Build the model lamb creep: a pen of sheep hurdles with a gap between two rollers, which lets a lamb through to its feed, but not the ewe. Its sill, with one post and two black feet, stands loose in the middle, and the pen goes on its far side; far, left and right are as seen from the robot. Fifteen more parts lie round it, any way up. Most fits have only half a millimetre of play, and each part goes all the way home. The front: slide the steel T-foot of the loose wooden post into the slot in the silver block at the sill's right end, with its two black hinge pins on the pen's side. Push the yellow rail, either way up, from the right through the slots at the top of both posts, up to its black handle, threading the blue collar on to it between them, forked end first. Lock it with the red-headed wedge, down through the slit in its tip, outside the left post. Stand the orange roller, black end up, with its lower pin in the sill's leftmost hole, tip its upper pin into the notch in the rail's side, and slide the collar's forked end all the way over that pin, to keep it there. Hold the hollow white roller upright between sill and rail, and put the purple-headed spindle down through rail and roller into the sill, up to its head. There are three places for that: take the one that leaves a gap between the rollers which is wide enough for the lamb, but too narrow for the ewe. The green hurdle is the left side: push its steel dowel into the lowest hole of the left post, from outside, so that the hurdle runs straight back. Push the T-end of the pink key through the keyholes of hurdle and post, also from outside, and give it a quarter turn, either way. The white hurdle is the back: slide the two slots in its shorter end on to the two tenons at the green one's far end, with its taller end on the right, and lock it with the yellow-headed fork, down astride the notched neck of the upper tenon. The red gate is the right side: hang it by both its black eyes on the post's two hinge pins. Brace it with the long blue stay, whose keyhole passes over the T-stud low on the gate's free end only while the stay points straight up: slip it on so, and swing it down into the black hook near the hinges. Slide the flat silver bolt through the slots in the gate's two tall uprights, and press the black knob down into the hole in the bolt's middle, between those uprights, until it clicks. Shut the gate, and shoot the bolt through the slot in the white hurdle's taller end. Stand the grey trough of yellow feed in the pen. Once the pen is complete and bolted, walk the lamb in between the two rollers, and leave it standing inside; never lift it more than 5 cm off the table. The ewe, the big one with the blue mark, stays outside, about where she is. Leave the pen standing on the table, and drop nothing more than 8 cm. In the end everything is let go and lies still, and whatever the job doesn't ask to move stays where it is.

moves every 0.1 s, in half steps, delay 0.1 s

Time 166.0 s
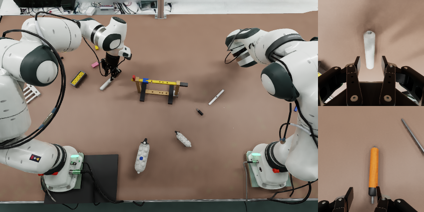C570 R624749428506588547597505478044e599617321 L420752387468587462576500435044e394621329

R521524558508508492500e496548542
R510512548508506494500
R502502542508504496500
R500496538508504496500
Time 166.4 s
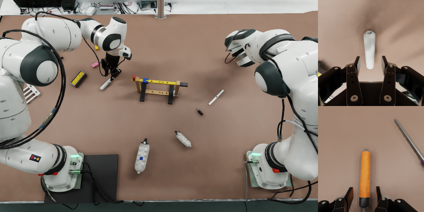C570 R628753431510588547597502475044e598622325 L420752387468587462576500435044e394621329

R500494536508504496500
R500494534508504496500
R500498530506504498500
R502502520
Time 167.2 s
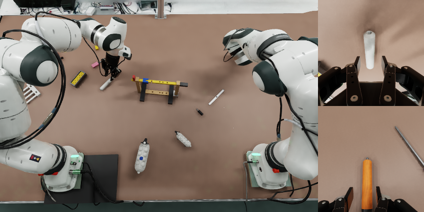C570 R628753436512586550596501473044e597625327 L420752387468587462576500435044e394621329

R498496498
R498496498
R498496498
R498496496
R498496496
R498496496
R498496496
R500506498
R500516500498498500500
R502524502
R504530504
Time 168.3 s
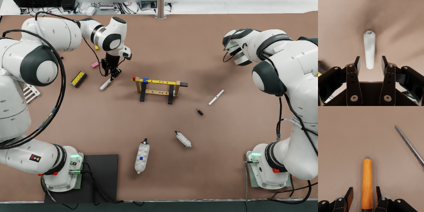C570 R628754436512586549596502473044e598625328 L420752387468587462576500435044e394621329

R506532508
R508530510
R508526512
R508522512500496496500
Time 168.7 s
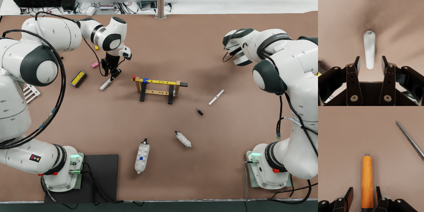C570 R627756436511587549596503473044e598626329 L420752387468587462576500435044e394621329

R506518510500496496500
R506516510500496496500
R504514508
R504514508
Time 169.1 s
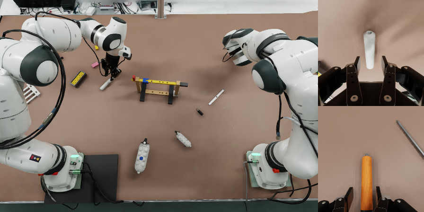C570 R628757436511587549596503473044e598627330 L420752387468587462576500435044e394621329

R506514508
R506516508
R506516506
R504512506
R502508504
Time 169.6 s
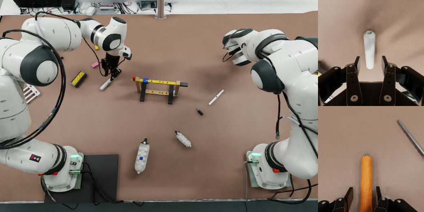C570 R628759437512587549596502474044e598628331 L420752387468587462576500435044e394621329

R502506504
R500504504
R502502502
R502502502502500498460
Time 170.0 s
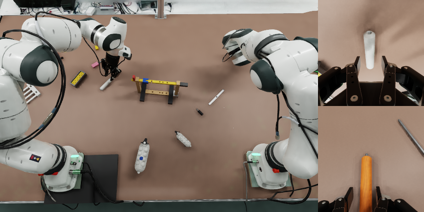C570 R628760437512587549597502474044e598629331 L420752387468587462576500435044e394621329

R502502500502500498460
R502502502500500498460
R502502502500500500471
R502502502500500500478
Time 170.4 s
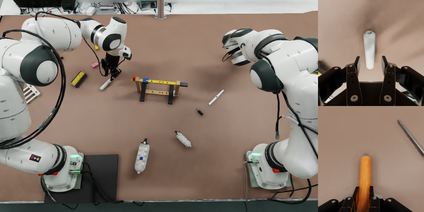C570 R628760437512586549597501474022e598630331 L420752387468587462576500435044e394621329

R502502500500500500478
R500502500500500500478
hold
hold
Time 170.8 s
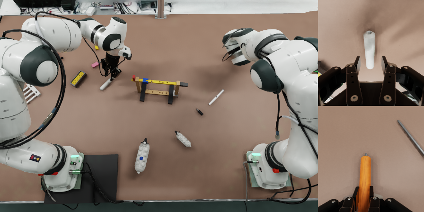C570 R628760438512586549597501474021e599629331 L420752387468587462576500435044e394621329

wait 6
R500484502
R500464504500498500490
R494422508500496498490
R488380508500494500490
R442336497496482498490
R400308479492470498490
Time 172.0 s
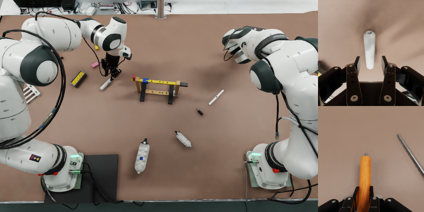C570 R629751443514585551598497478021e597627328 L420752387468587462576500435044e394621329

R350314453484452490490
R321336430478440484490
R311378408474430476490
R313410398472426468490e499432382
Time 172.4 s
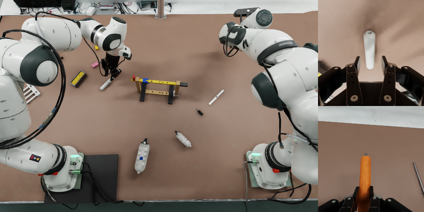C570 R607724444507586551599487507021e590616311 L420752387468587462576500435044e394621329

R329438392474424460490
R341454390476424456490
R353460389478424454490
R361460391480422452490
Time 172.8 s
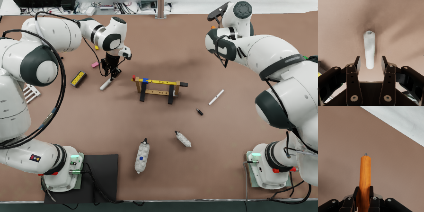C570 R577714432507589544582470548021e587611296 L420752387468587462576500435044e394621329

R369458391482422448490
R377456393485422446490
R387454393489422444490e513476438
R393452393491422442490e515478442
